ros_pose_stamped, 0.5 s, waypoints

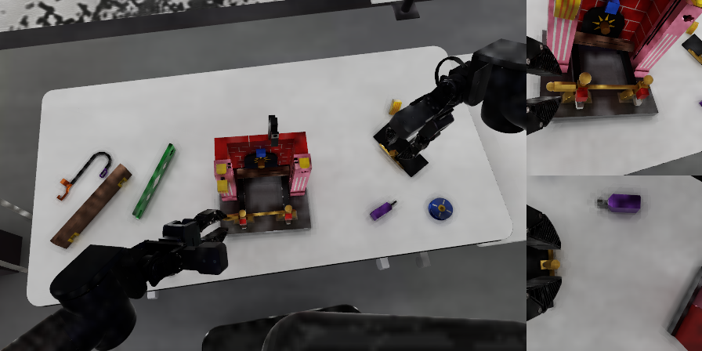R 464 -339 103, -4 18 -98, 92 38 3, 31. L 355 116 102, 39 -54 -75, -86 8 -50, 24. Camera 141 58 925, 35 -7 -93, -19 -98 0
right_pose: {position: {x: 0.4636, y: -0.3392, z: 0.1028}, orientation: {x: -0.552, y: -0.829, z: -0.061, w: 0.067}}
right_gripper: {position: 0.0306}
left_pose: {position: {x: 0.3550, y: 0.1156, z: 0.1020}, orientation: {x: 0.581, y: -0.734, z: 0.352, w: 0.016}}
left_gripper: {position: 0.0237}

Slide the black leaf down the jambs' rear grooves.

right_pose: {position: {x: 0.4708, y: -0.3511, z: 0.0953}, orientation: {x: -0.536, y: -0.841, z: -0.038, w: 0.064}}
right_gripper: {position: 0.0309}
left_pose: {position: {x: 0.3547, y: 0.1155, z: 0.1019}, orientation: {x: 0.580, y: -0.734, z: 0.352, w: 0.016}}
left_gripper: {position: 0.0244}
